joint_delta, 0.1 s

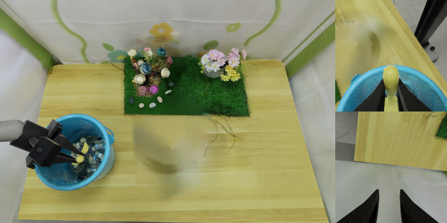R joints -105 127 -95 -138 -7 -12 -78, 190 -330 362, 14 0 -99, 96 25 14, 26. L joints -76 76 -99 -85 33 -49 -71, 271 257 243, -29 -65 -70, -89 45 -5, 14. Camera 219 35 731, 33 2 -95, 1 -100 -2

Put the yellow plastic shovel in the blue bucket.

R500500500500500500500499 L571457517560516481506486
